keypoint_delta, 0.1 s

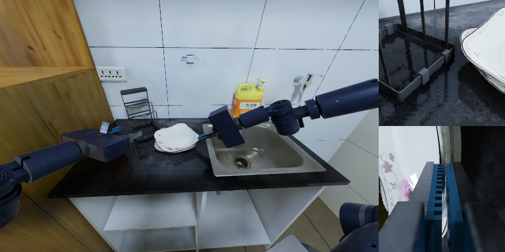R 56 339 454, -79 57 21, 55 82 -14, 3. L -227 273 401, 32 27 91, 94 -1 -33, 92. Base. Head -23 31. Camera 572, 1 52 85, 100 -1 0

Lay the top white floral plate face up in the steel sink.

R501500504500504495495496497 L500500500500500500500500500 B500500500 E500500
